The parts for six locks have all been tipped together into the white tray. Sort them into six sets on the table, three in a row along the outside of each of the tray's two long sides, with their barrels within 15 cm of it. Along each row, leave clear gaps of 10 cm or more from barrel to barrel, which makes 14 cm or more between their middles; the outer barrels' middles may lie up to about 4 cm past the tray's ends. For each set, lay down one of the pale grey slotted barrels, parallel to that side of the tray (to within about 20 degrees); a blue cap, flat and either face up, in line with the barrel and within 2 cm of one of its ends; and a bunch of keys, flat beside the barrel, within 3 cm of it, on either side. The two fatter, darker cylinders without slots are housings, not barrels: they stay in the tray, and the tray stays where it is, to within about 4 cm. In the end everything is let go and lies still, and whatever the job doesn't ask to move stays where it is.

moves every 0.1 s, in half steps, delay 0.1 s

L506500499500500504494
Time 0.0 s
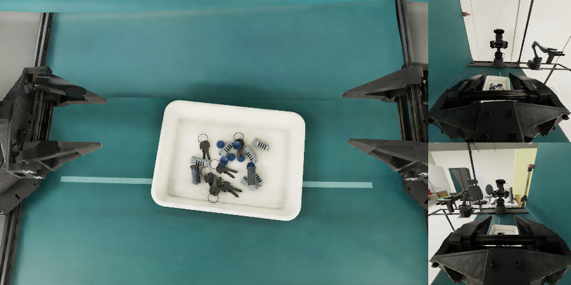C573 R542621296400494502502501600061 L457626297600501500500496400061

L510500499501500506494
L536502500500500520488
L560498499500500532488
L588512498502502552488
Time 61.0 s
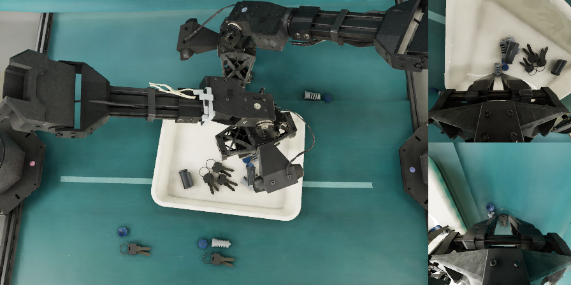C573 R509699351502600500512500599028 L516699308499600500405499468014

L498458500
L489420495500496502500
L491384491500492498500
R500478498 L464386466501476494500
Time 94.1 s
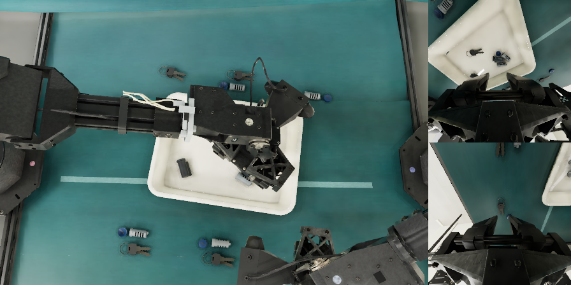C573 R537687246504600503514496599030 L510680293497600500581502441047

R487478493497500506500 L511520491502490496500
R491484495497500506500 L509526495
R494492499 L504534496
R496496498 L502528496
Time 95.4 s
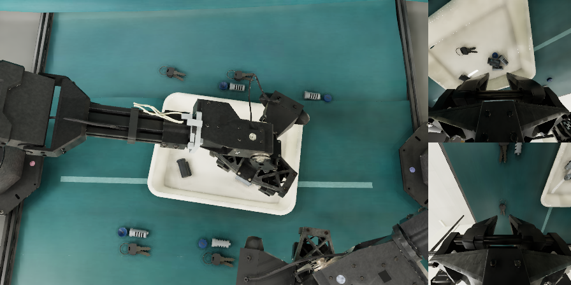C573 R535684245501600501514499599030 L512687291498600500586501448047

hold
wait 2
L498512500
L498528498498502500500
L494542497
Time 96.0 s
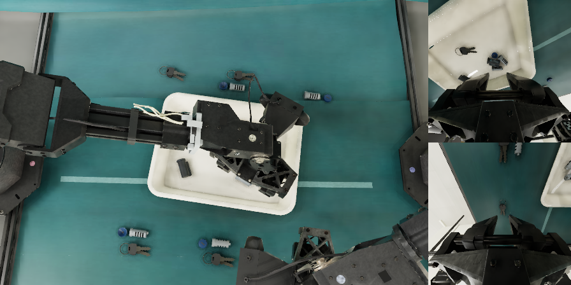C573 R535684245501600501514499599030 L512689291499600500585501448047

L491552493
L493548495
L496544496
L496532496
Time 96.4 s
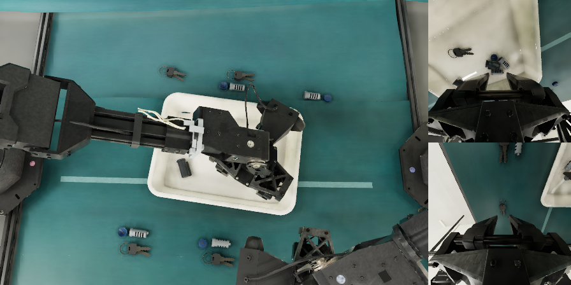C573 R535684245501600501514499599030 L512695291499600500585501448047

L494526497
L496516496
L496512498
L494508499
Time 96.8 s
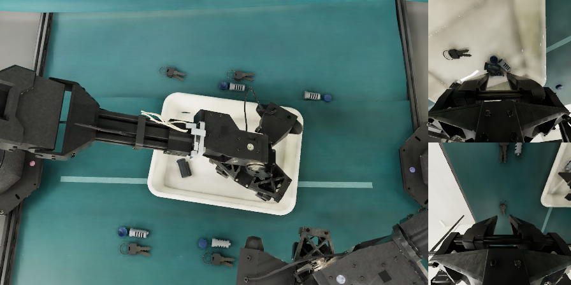C573 R535684245501600501514499599030 L512698291499600500585501448047

L496506498
L496504498500502502494
L496504498500502502494
L496504498500502502488
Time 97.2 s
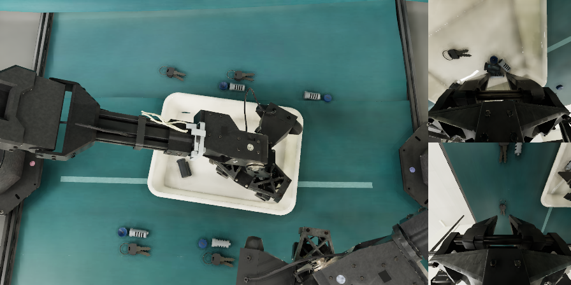C573 R535684245501600501514499599030 L511699291499600500585501448042

L496504498500502502488
L498502500500500500488
L498502500500500500488
L498502500500500500494
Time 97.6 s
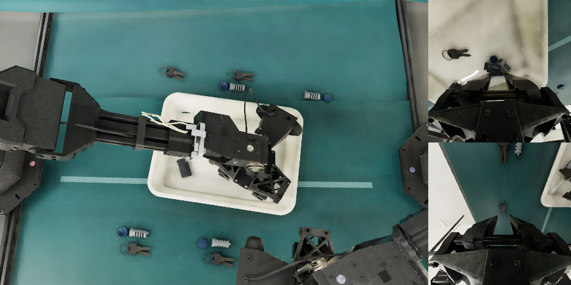C573 R535684245501600501514499599030 L511699291499600500585501447035

L498502500500500500494
L498476500500500500494
L498452500500500500504
R496490515500510498500 L486416518500496500500
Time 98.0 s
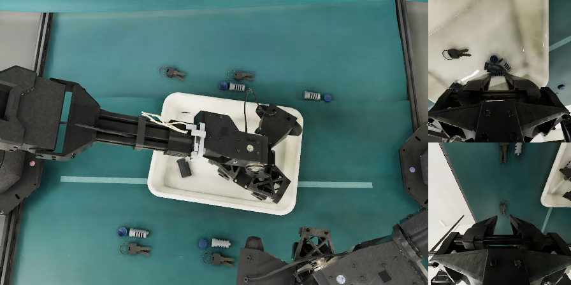C573 R535684245501600501514499599030 L510699291497600500585502447035

R491482529500520498500 L480380537500492496500
R473470576500548500500 L455388578499484492500
R457462612500572500500 L429420615499474494500
R448470639500586500500 L410456641501468494500
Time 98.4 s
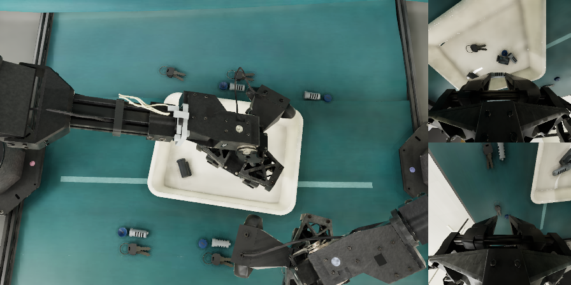C573 R531680256502600501538498592030 L502684299496600499588504453035

R447482647500590500500 L402472646501468494500
R444490643500590502500 L402480640501470494500
R444490639500588502500 L399484639502470496500
R456504608500566500500 L403486634502470496500
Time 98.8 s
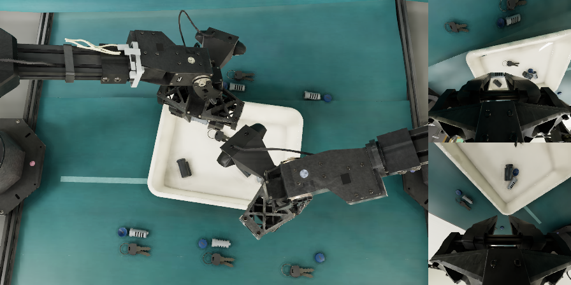C573 R523678278501600501578499562030 L486682321497600499595503468035

R469520576502546498500 L405486632502470496500
R482530534502524498500 L425494603502476498500
R487538514500508498500 L447498577502482498500
R492542503 L474514539502492498500
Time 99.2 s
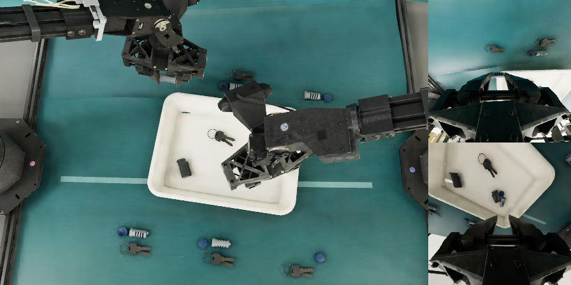C573 R519679291501600501592499539030 L471682341497600498599503484035

R496544502 L490524517
R502540500 L499532508
R506536501 L499540506
R506526501 L498536504
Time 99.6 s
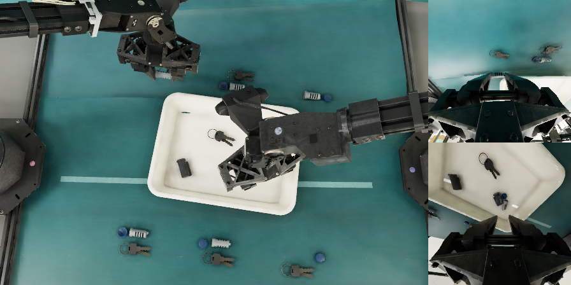C573 R517685291500600500592500538030 L469687344499600499599501485035

R506520501 L498528504
R504514502 L498518504
R506514501 L498510504
R506514501 L498506504
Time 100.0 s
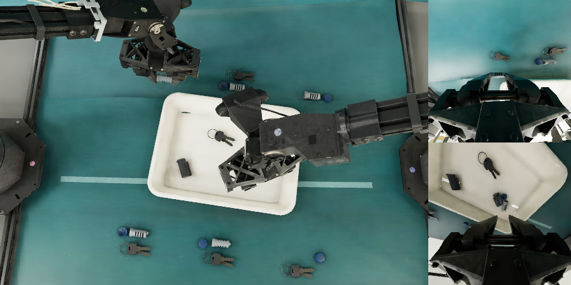C573 R518685291500600500592500538030 L469690344499600499599501485035

R506514501 L498506504
R504510500 L498506504
R502508500 L498502504
R502504500 L498500504
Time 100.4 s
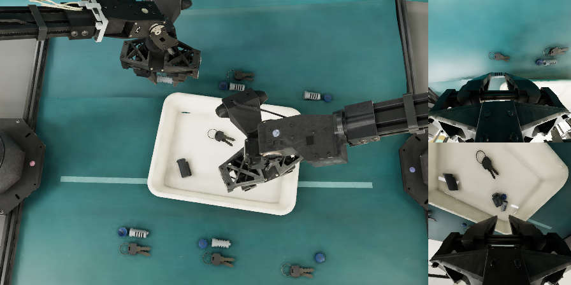C573 R518687291501600500592499539030 L469691344498600499599501485035

hold
hold
hold
hold
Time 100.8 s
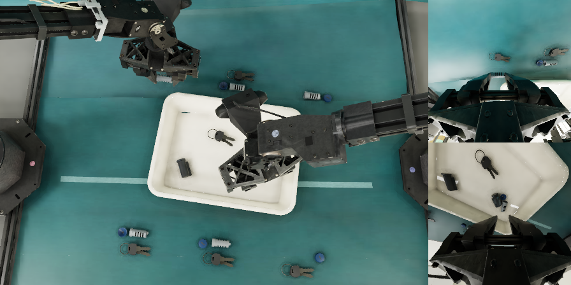C573 R518687291502600500592498539030 L469691344498600499599502486035

hold
R500512500 L500512502500496500500
R500526502 L500524504500494500500
R500538504 L499534506500492500500
R501542506500498502500 L497536506500490500500
R498538504 L498530504500492500500
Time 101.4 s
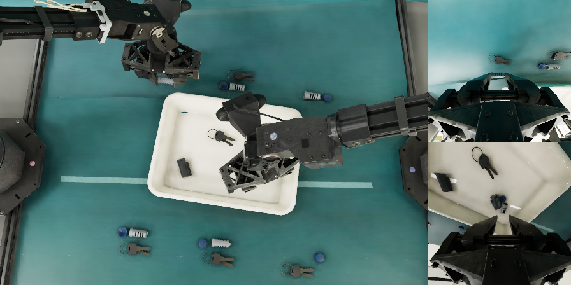C573 R519692291502600500592498539030 L469695345498600499599501488035

R498534502 L498524502
R500526500 L500514500
R498518500 L500508500
R498510500 L498502498
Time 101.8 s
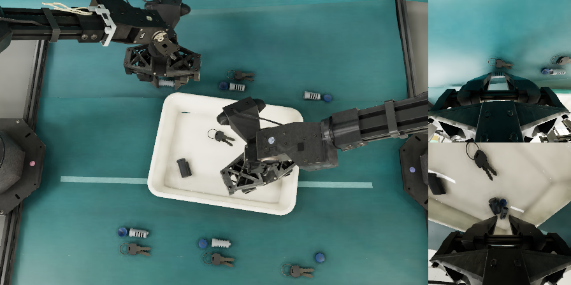C573 R519697292501600500592499540030 L469699346498600499599502490035

R500504500
R500500500500500500494 L498500500502498500514
R500500500500500500494 L500498500502498498506
R498500500500500500488
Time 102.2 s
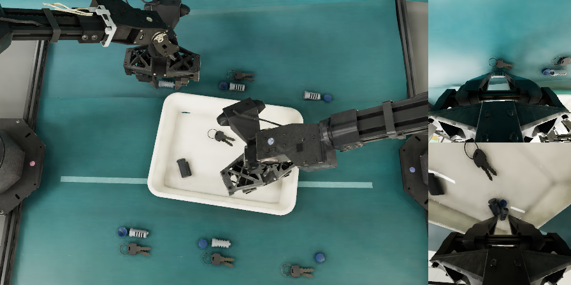C573 R519698292502600500592498540025 L468699346498600499600502491044

R498500500500500500488
R498500500500500500489 L502496500
R498498500500500500491 L502496500
R498500500500500500495 L502496500
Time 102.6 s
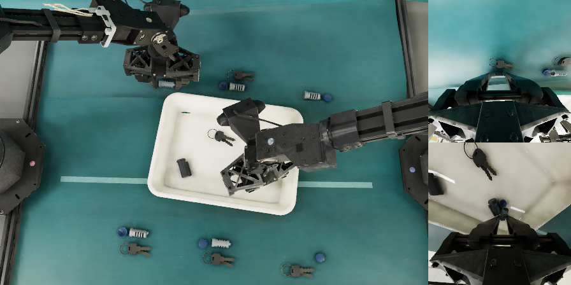C573 R519698292502600500592498540015 L468699346498600499600502491041

R498500500500500500495 L502494500
R500476498500498500495 L502474500
R500452496500498502504 L502454500
R513418460500472504500 L511422491500506500500
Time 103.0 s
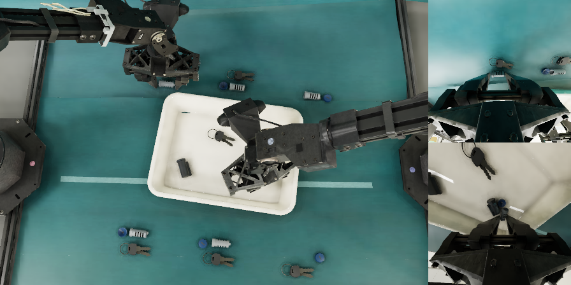C573 R520698292504600500592496540015 L468697346498600499600502491041

R528390426501448506500 L524398483500510500500
R545406384501422506500 L561400453500526498494
R562436362498408504500 L593414421502544498494
R572470355500402502500 L616448394500556498494
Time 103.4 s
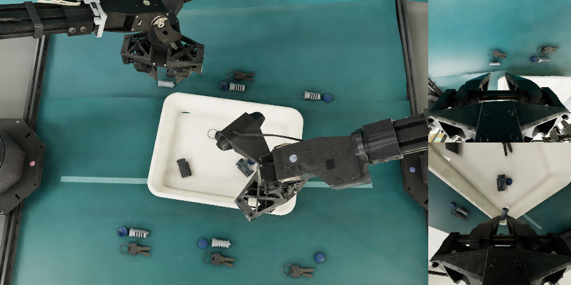C573 R525684279502600501573498568015 L473682341498600499599502483037

R576484356500402502500 L625478383500560498500
R561498386500422502500 L625500383500560500500
R546506414498440502500 L627502382500560500500
R525520457498468502500 L623504385500558500500
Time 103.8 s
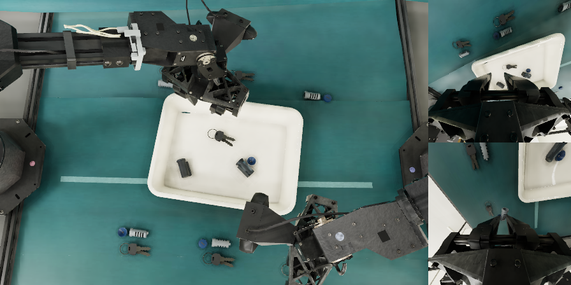C573 R537682255502600502522498598015 L497677319499600500584501446033

R512530482498488502500 L620504387500558502500
R505536495 L594508412500544500500
R506540497 L569512436500532500500
R506534497 L539522469500518500500
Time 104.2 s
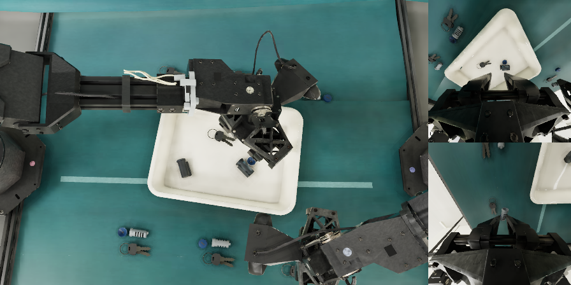C573 R538688253500600501517499598015 L513679303498600500565501424033

R504526496 L521532490500508500500
R506516497 L510536497
R506508497 L508536499
R506504497 L504534498
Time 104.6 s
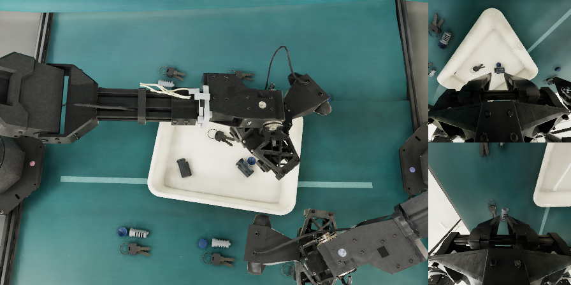C573 R538690253500600501517499598015 L516684302498600500563501423033

R506504497 L502532498
R506504497 L500522498
R506504497 L500514498
R506504497 L500510498
